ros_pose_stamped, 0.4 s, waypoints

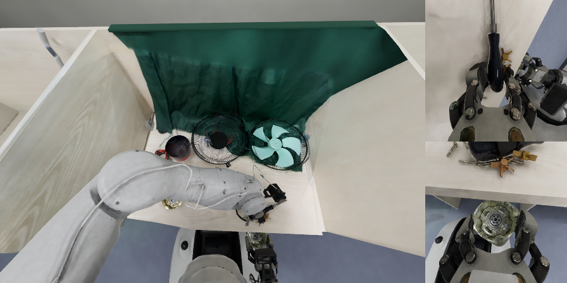R 96 -178 -50, 87 8 -49, 9 -100 0, 91. L 195 -179 20, -26 -37 -89, -87 -31 38, 36. Camera 232 10 676, 43 3 -90, 2 -100 -2
right_pose: {position: {x: 0.0960, y: -0.1775, z: -0.0497}, orientation: {x: -0.861, y: -0.040, z: -0.506, w: 0.023}}
right_gripper: {position: 0.0914}
left_pose: {position: {x: 0.1950, y: -0.1793, z: 0.0201}, orientation: {x: 0.810, y: -0.538, z: -0.004, w: 0.234}}
left_gripper: {position: 0.0356}

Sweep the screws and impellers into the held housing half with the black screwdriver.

right_pose: {position: {x: 0.0969, y: -0.1768, z: -0.0494}, orientation: {x: -0.861, y: -0.041, z: -0.507, w: 0.023}}
right_gripper: {position: 0.0506}
left_pose: {position: {x: 0.1872, y: -0.1814, z: 0.0200}, orientation: {x: 0.813, y: -0.532, z: -0.005, w: 0.237}}
left_gripper: {position: 0.0000}
